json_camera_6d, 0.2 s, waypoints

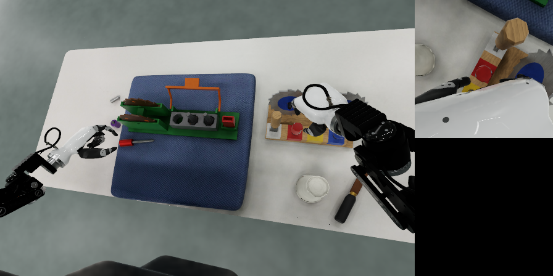R 237 -40 608, -8 35 93, -33 -89 31, 39, tips -36 117 223, -30 171 204, -40 120 159, -60 125 150, -80 130 142. L -290 12 767, 92 4 38, -5 -97 23, 35, tips 36 119 224, 31 171 208, 41 123 159, 61 128 151, 82 135 145. Camera 745, -20 -25 -95
{"right": {"position": [0.237, -0.040, 0.608], "rotation": [-0.941, 0.279, -0.190, -0.327, -0.894, 0.307], "gripper": 0.039, "thumb": [-0.036, 0.117, 0.223], "index": [-0.030, 0.171, 0.204], "middle": [-0.040, 0.120, 0.159], "ring": [-0.060, 0.125, 0.150], "little": [-0.080, 0.130, 0.142]}, "left": {"position": [-0.290, 0.012, 0.767], "rotation": [-0.377, 0.230, 0.897, -0.051, -0.972, 0.228], "gripper": 0.035, "thumb": [0.036, 0.119, 0.224], "index": [0.031, 0.171, 0.208], "middle": [0.041, 0.123, 0.159], "ring": [0.061, 0.128, 0.151], "little": [0.082, 0.135, 0.145]}}

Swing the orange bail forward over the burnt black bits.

{"right": {"position": [0.220, -0.058, 0.579], "rotation": [-0.946, 0.236, -0.225, -0.297, -0.908, 0.296], "gripper": 0.045, "thumb": [-0.036, 0.118, 0.222], "index": [-0.030, 0.171, 0.204], "middle": [-0.040, 0.120, 0.159], "ring": [-0.060, 0.125, 0.150], "little": [-0.080, 0.130, 0.142]}, "left": {"position": [-0.290, 0.012, 0.768], "rotation": [-0.376, 0.231, 0.897, -0.051, -0.972, 0.228], "gripper": 0.040, "thumb": [0.036, 0.120, 0.224], "index": [0.031, 0.171, 0.208], "middle": [0.041, 0.123, 0.159], "ring": [0.061, 0.128, 0.151], "little": [0.082, 0.135, 0.145]}}
